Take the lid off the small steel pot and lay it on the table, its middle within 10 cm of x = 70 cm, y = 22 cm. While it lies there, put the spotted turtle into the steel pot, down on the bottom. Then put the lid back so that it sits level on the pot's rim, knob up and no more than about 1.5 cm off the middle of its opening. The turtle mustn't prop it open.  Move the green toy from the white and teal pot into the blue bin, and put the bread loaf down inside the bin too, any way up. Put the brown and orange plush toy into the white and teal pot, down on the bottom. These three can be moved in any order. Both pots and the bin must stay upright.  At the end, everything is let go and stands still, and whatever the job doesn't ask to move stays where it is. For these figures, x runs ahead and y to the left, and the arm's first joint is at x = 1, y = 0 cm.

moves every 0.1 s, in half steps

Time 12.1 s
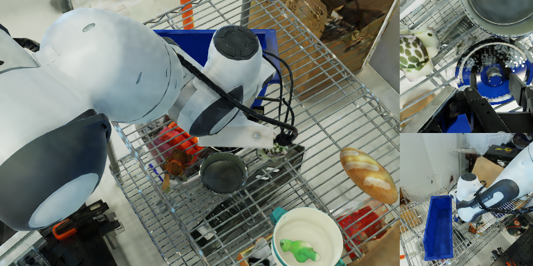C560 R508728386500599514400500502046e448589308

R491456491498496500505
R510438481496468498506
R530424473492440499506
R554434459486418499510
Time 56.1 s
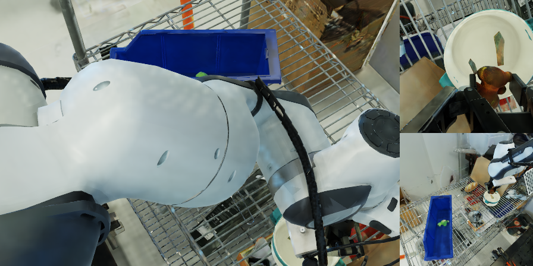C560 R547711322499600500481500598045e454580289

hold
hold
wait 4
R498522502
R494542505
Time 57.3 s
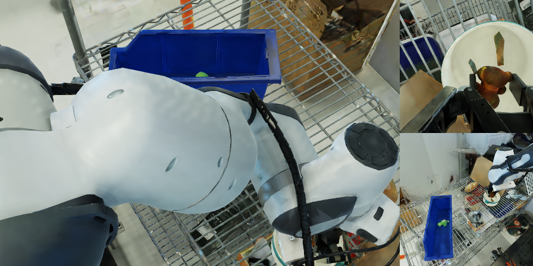C560 R544719321498600500481500598045e455583290

R505558510
R505544510
R509528511
R511518511
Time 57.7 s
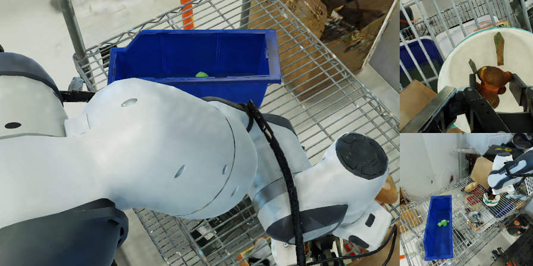C560 R543724321498600499480500598045e456585291

R511514511
R511514511
R511514511
R509514511
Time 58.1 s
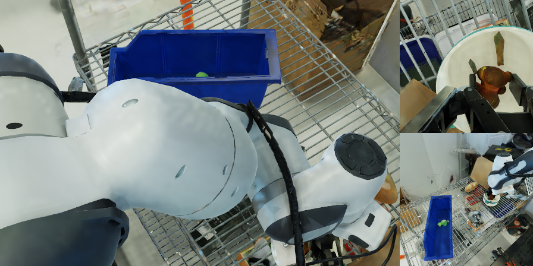C560 R543724321499600500480500598045e456586291

R509510509502502498514
R509506507500502498513
R506502503500502498513
R504498502500500500507
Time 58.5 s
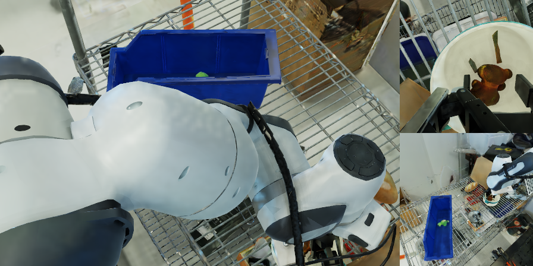C560 R544726322500600501481499598058e457587291

R498476498
R493456495
R489410493
R487366491498502500500
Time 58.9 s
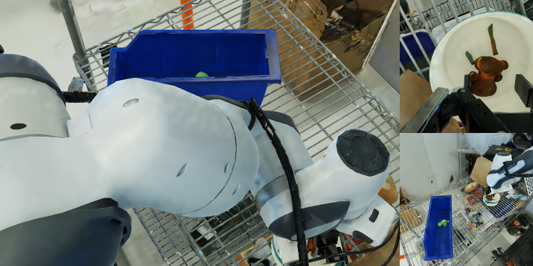C560 R547721324502600502481499598057e456585291

R492360523501528492505
R495370553505556486505
R498410587508574479510
R504448608510584473506
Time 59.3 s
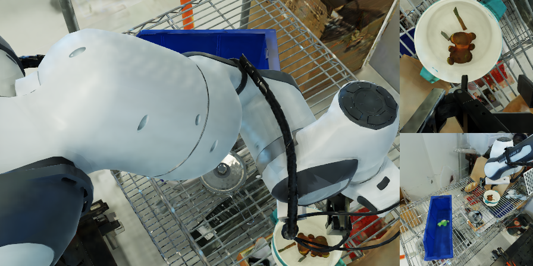C560 R550705331510599504501496600063e450578293

R515480617511588469510
R525498616511590467505
R539510615511590467509
R555518615511590465505
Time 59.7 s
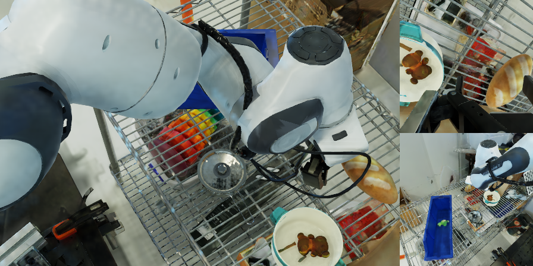C560 R552701353529596501549485586076e443582309

R563530601511582467507
R570540588509574467500
R561546551506556475500
R550546520503542484500
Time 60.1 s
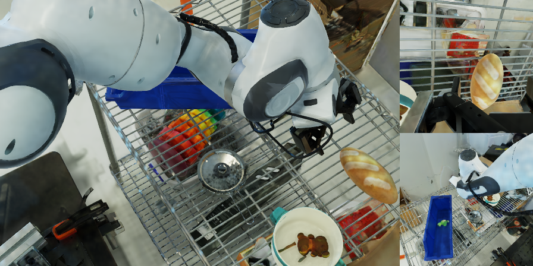C560 R559706368542590495572470563081e439596321

R536534497499526492500
R525516484498516496500
R516502482496510500500
R509496483496506502500
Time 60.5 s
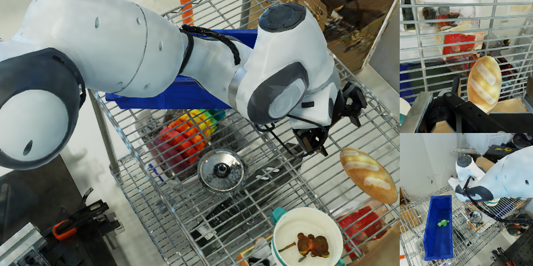C560 R562709369546589492574466558081e440604323

R503494484496504504500
R500498482496504504500
R500500482496504504500
R499500488
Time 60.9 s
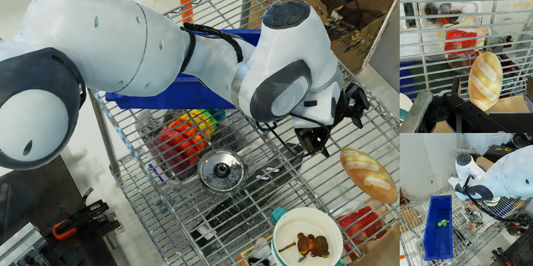C560 R563709367545589490576468557081e440604323

R499500494
R500500498
hold
hold
hold
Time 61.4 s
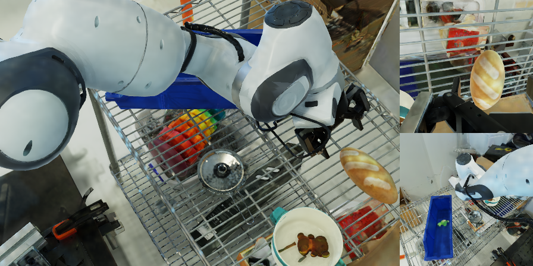C560 R563709367544589490576469557081e440604323

hold
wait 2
R512516503500502500500
R524532504500504500500
R536552503
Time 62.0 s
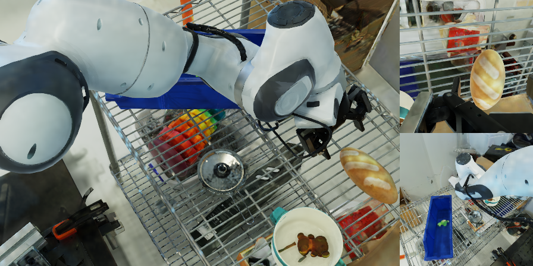C560 R563709367544589489577469556081e440605323

R546570502502506500500
R546574502
R544572502
R537560507
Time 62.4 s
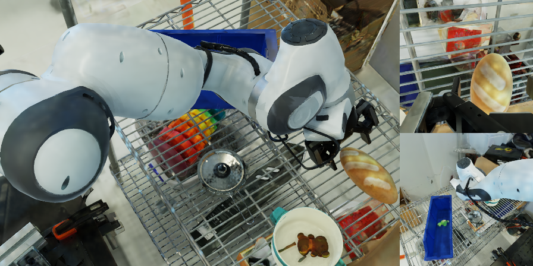C560 R569719365543590488579470554081e446617319

R531548509
R519534510
R511524509
R505514510
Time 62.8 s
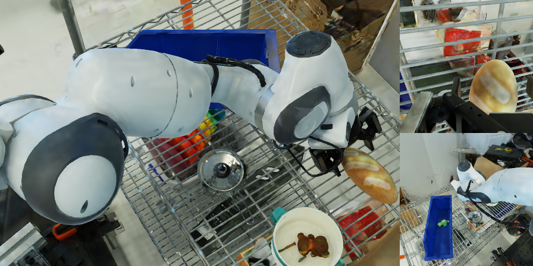C560 R572724364543589488579469554081e449624317

R501508508
R501504508500498500460
R501502506500498500460
R500502504500498500460
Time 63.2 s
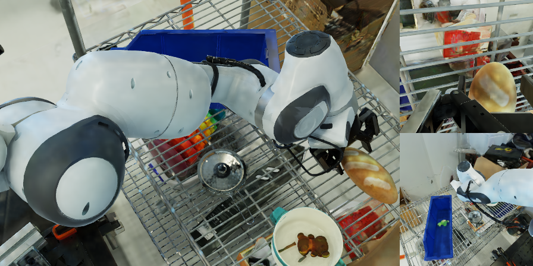C560 R572724365543589488578469554064e449625317

R500504504500498500460
R500506502500498500460
R500504502500500500460
R500504500500500500460
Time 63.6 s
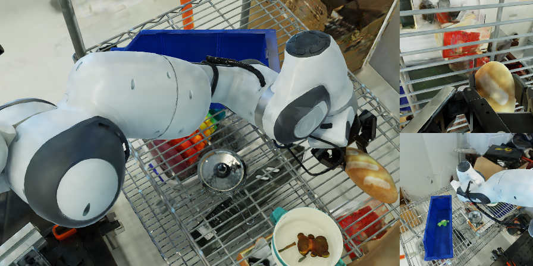C560 R572725365543589488578469554046e449626317

R500504500500500500460
R500502500500500500460
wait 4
R490478499
R482454498
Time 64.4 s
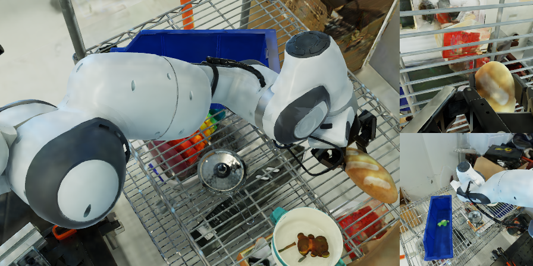C560 R572725366543589488578469554046e449625316

R480404500501490508490
R478354500501480514490
R476316498504470522490
R469300493503464530490
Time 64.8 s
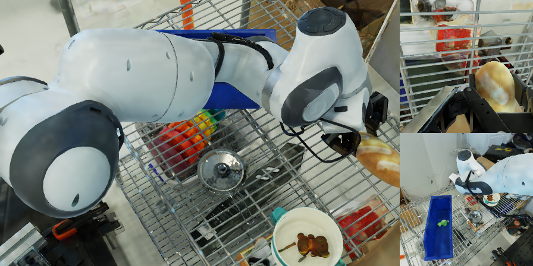C560 R574711367543590492575470559046e449616317

R451302494503462536490
R436310502505460538490
R402340523505458536490
R373368542505456534490
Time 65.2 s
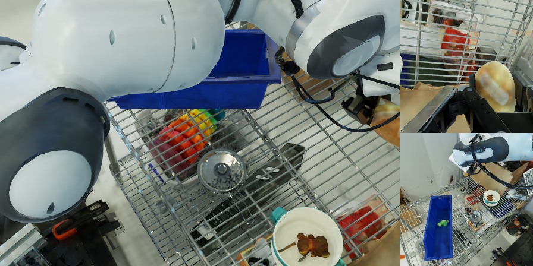C560 R569679369527596501567480572046e448596311

R343416559505456532490
R323452566505456532490
R311480565503458532490
R307494562503458532490
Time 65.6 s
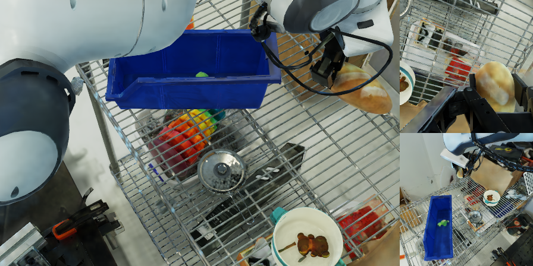C560 R551671380514599508555486582046e443585311

R306498558503458532490
R308496554503458532490
R310492552501458532490
R312490551501458532490
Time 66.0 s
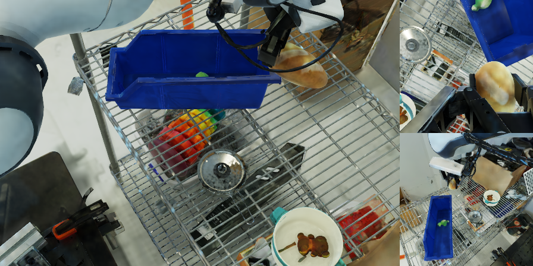C560 R525672392496599511540492591046e438579312

R316490551499458532490
R318492551499458532490
R322494552499458534490
R326496554497458534490
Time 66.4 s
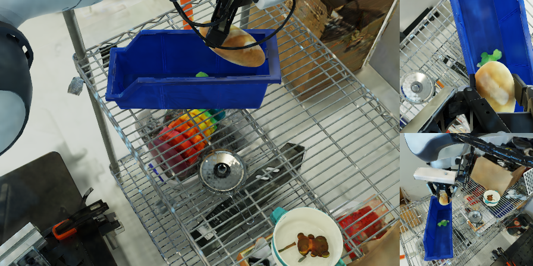C560 R496671404474596508519497598046e434578314

R346500552497462530490
R364508555499466528490
R404520543498474520490
R436528530499480514490
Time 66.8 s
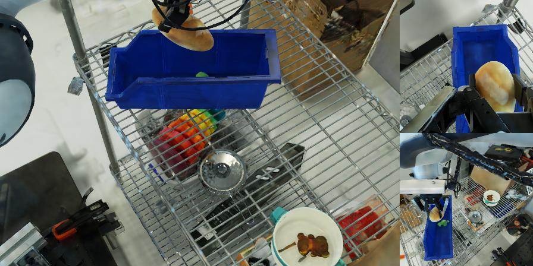C560 R475671412461592502504500600046e432581318

R469526515499486508490
R486518505500492504490
R494508501
R494502499
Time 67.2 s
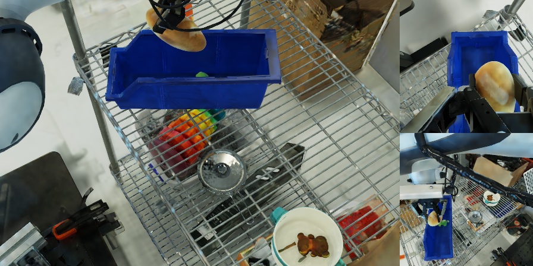C560 R473673413458591500501500600046e433584320

R494500499
R494500497
R496502496
R496502496
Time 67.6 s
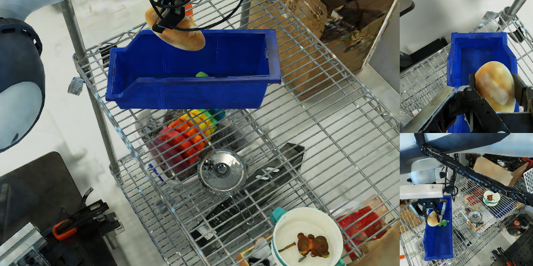C560 R473673413458591500500499600046e433584320

R498502496
R498502496
R500502496
hold
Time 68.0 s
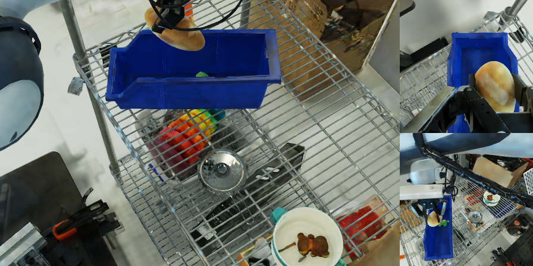C560 R473673413458591500499500600046e432584320

hold
hold
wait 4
R501522506
R503546510500502500490
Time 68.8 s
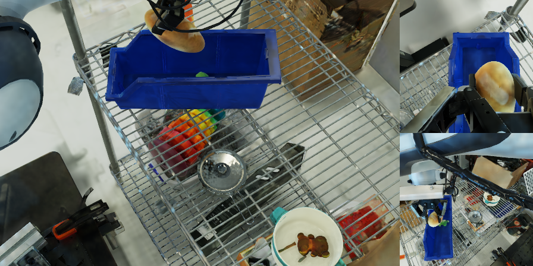C560 R473674413458591499499500600046e433585320

R503580512
R503610516500506500490
R506624518
R506624520
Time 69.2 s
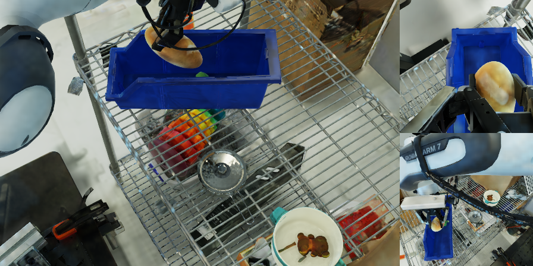C560 R472687412457590498501502600046e434589322

R508606519
R510590519506502495490
R510568521506500495490
R510554521506500495490
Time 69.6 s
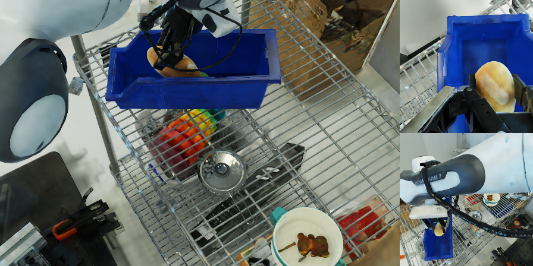C560 R471701412457590498501502600046e435595324

R508540517506502497490
R507530515506502497490
R507520515506502497490
R507514513
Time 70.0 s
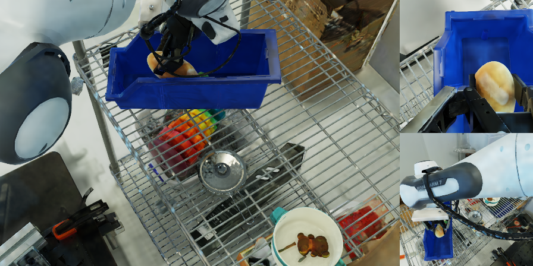C560 R471704412457590499501502600046e435597325

R507510513
R507508513
R507508513504502496514
R507508513504502496514
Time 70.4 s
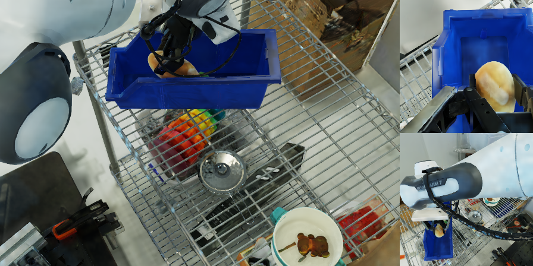C560 R472704412457590499501501600046e435597325

R505506512502502498514
R503506508502500498509
R498484502
R496462498
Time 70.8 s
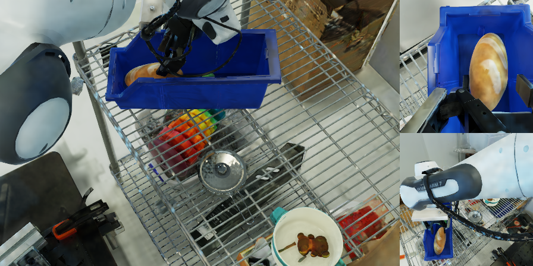C560 R472705413458591500502500600060e435597325

R499412488507500505509
R502368480513500509509
R514358451522500516521
R523366422528498522514
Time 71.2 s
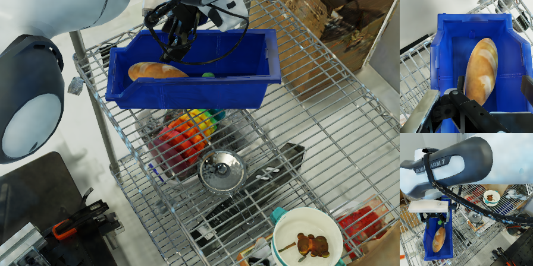C560 R476692414457590509502492600075e436590321

R520400412524498520517
R513434419518498518508
R493462442509496513505
R477478468503496510500
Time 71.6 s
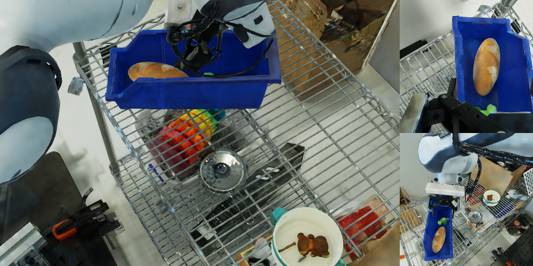C560 R482683405451586518504482598088e439581312

R470486485501496506500
R473486490499496506500
R481484490
R487482489
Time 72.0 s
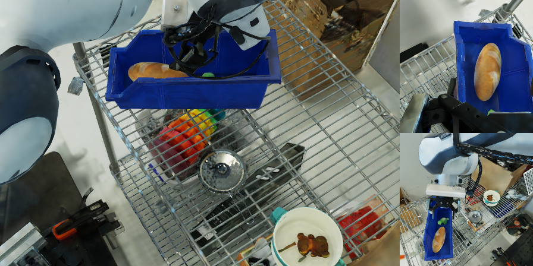C560 R479683405450585517503482598088e438580312

R491482487
R493484489
R495490490
R497496494
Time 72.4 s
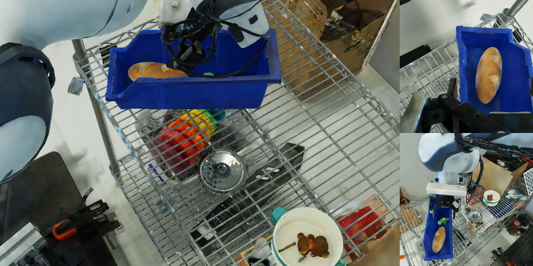C560 R478681404449584516502482598088e438578311

hold
R500504500
R502504502
R502502504
R502502504
R502502504
R502502504
R504502502
R504502502
R504502502
R502502504
R502502504
R502502504
R502502504
R502502504
R502502504
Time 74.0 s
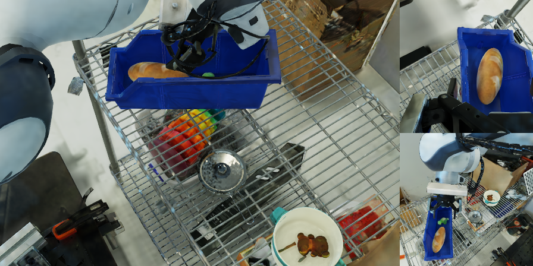C560 R478681403448584516502482598088e438578311

R502504502
hold
hold
hold
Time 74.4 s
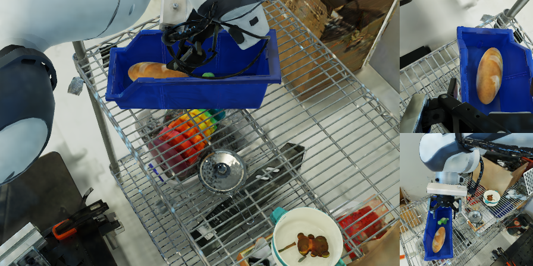C560 R478681403448584516502482598088e438579311

done
